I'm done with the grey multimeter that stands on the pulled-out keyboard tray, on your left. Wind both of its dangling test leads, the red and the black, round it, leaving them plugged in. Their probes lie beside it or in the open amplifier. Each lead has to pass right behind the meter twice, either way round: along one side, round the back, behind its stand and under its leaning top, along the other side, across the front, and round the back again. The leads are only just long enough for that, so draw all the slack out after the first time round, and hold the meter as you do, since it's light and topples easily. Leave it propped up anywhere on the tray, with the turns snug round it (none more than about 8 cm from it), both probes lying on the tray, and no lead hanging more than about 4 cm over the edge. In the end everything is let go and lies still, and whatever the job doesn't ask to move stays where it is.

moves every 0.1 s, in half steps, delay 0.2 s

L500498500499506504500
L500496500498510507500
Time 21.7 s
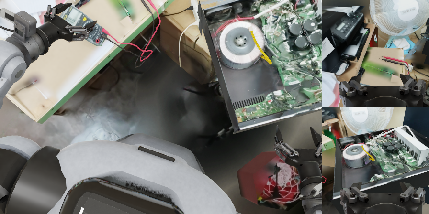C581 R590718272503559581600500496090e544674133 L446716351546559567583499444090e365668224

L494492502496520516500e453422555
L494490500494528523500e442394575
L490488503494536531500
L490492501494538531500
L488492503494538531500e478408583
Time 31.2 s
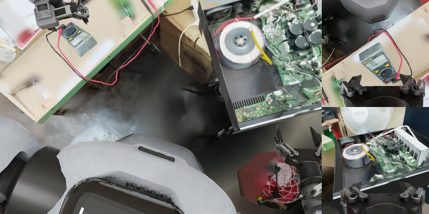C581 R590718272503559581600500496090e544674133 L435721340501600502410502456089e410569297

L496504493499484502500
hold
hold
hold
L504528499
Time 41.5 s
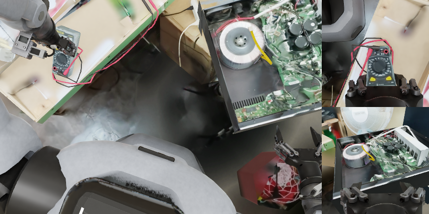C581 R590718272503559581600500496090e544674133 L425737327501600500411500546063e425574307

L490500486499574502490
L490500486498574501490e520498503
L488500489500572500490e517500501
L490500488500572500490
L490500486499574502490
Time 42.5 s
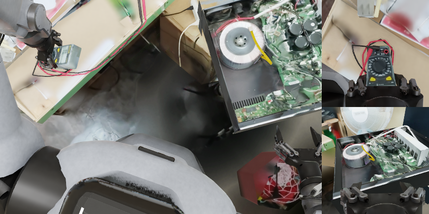C581 R590718272503559581600500496090e544674133 L421738323501600500529500596063e437574309

L490500488498574501490e498500499
L488500489501566502490e489498497
L494500495502558499490
L496500495500542500490
L493502498501528502490
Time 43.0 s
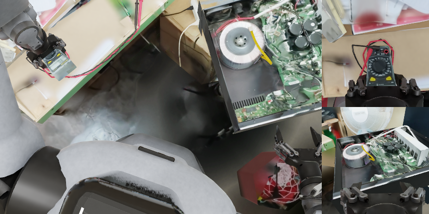C581 R590718272503559581600500496090e544674133 L420738321501600500580499560063e438574309

L498500499500514500490
L498500499
hold
hold
hold
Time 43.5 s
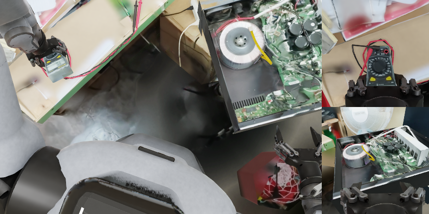C581 R590718272503559581600500496090e544674133 L419738321501600500587499549063e439574309

L498500499500500500528
L498500499500500500528
L500500500501500502522
L502500499500500500507
hold
hold
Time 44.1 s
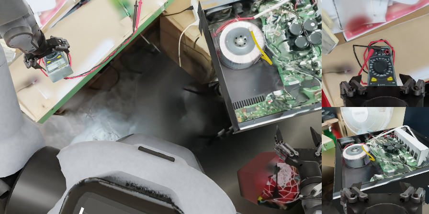C581 R590718272503559581600500496090e544674133 L419738321500600500587500549089e439574309

hold
L500472500500494500500
L500444500500488500500
L499430504502464501500
L499430502501442502500
L499446498500414500500e469454449
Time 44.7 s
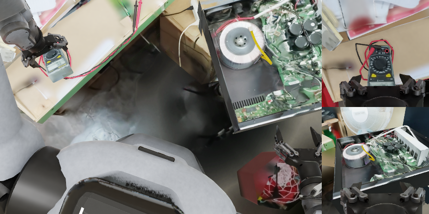C581 R590718272503559581600500496090e544674133 L419729321500600500580500561089e438568304

L499462502502394499500e450464458
L506482498501386498500
L504490501500386500500
L501496498498384501500e454494484
L501498498499384498500e446496484
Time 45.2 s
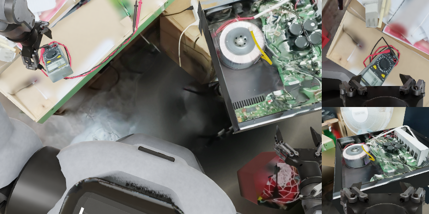C581 R590718272503559581600500496090e544674133 L419721321500600500497500600089e432560295

L506500500501384498500
L502500501500386500500
L503500497499386498500
L503500497500384500500
L503502495498386501500
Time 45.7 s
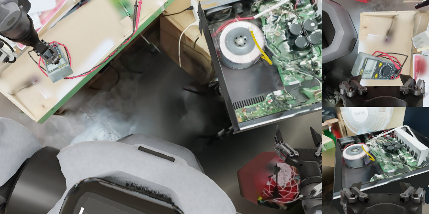C581 R590718272503559581600500496090e544674133 L419721321500600501410500544089e424560292

L503504495499388498500e485504500
L501508496500406500500e484506501
L501508498500426500500
L504504499500462500500
L501502498498490501500
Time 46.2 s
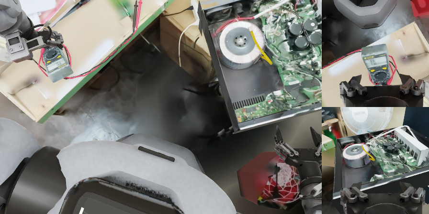C581 R590718272503559581600500496090e544674133 L419722321500600501411500454089e421560292

hold
hold
hold
hold
L502528501
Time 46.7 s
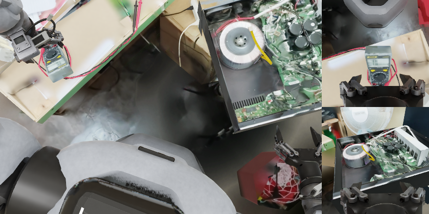C581 R590718272503559581600500496090e544674133 L419722320499600500413499451089e421562294

L506554500
L507566496
L505562496
L502546499e480540531
L502532499e482528518
L501516502
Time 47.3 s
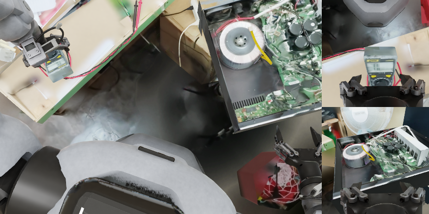C581 R590718272503559581600500496090e544674133 L420736320499600499413499451089e419570302

L500508500
L501504502502500499465
L501502502502500499465
L500502500499502498474
L502500499499502498492
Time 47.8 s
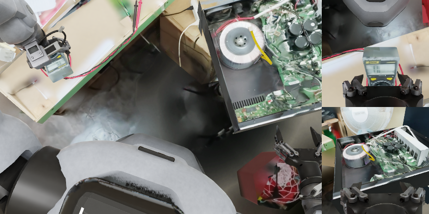C581 R590718272503559581600500496090e544674133 L420738320499600500413499450063e417573304

L502500499500500500492
L500500500500500500492
L499498502500508500490
L498498507500518500490
L491498513500536500490
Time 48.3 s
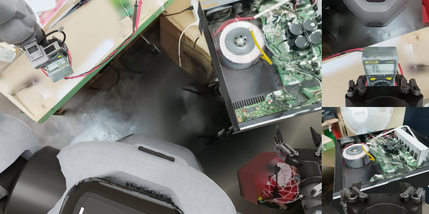C581 R590718272503559581600500496090e544674133 L420738320500600500412500453063e417573304

L487498520500552500490
L486498523501562502490
L488498522501568502490
L492498521502570501490
L493498519502570501490e511502503
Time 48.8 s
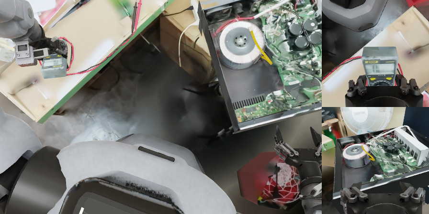C581 R590718272503559581600500496090e544674133 L420738323501600499400501499063e420573305

L497498518502570501490e512500505
L501498516502568501490
L502498514502564501490
L503500510501558502490
L498500509501542502490
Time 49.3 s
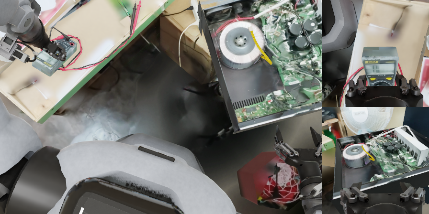C581 R590718272503559581600500496090e544674133 L420738325501600500419501559063e425574307

L498500507501526502490
L496500507501512502490
L496500507
L498500507
L496500507
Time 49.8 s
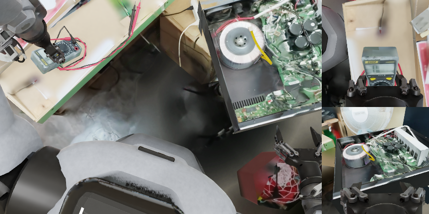C581 R590718272503559581600500496090e544674133 L420738326500600499433501575063e428574308

L496500507
L498500507
L498500507
L496500507
L496500507
L498500507
L498500507
L496500507
L496500507
L495500510502500499528
L493500512502500499528
L495476510502500501522
L497452503500500500506
L498426501
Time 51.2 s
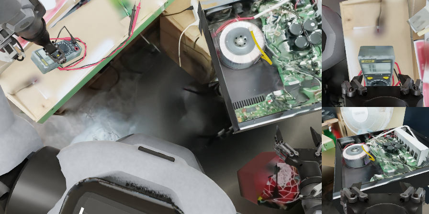C581 R590718272503559581600500496090e544674133 L419737327500600500433500575088e429572306

L498414499
L498414501
L498420501
L498442499e484460446
L498460499e475474457
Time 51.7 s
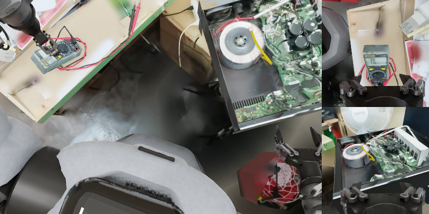C581 R590718272503559581600500496090e544674133 L420717328501600500434501575088e430561295

L501482498
L502492499
hold
hold
hold
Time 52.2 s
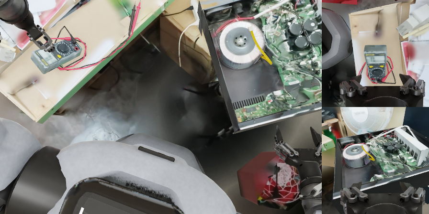C581 R590718272503559581600500496090e544674133 L419712328501600500434500575088e428556289

hold
hold
hold
hold
hold
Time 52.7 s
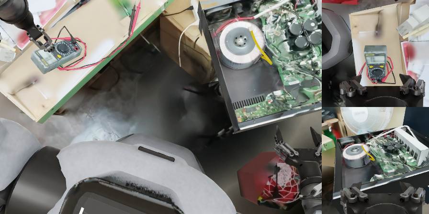C581 R590718272503559581600500496090e544674133 L419712328500600500433500575088e428556288

hold
hold
hold
hold
hold
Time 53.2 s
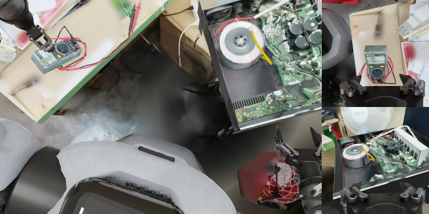C581 R590718272503559581600500496090e544674133 L419712328500600500433500575088e428556288

done
